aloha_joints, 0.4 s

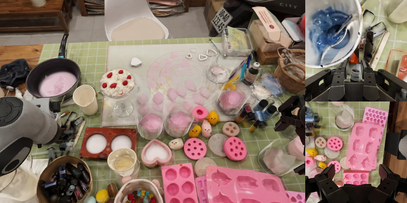R joints 1 -40 1 -154 0 112 45, 322 -296 299, -4 -1 -100, -100 -2 4, 85. L joints 11 21 -6 -143 42 176 -87, 499 296 30, 22 3 -97, 11 -99 0, 26. Camera 186 0 721, 54 -4 -84, -7 -100 0
[0.197, 0.372, -0.104, -2.498, 0.736, 3.077, -1.524, 0.30, 0.012, -0.694, 0.017, -2.694, 0.004, 1.958, 0.793, 1.00]

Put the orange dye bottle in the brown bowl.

[0.191, 0.379, -0.100, -2.490, 0.736, 3.077, -1.526, 0.00, 0.012, -0.694, 0.017, -2.694, 0.004, 1.958, 0.793, 1.00]
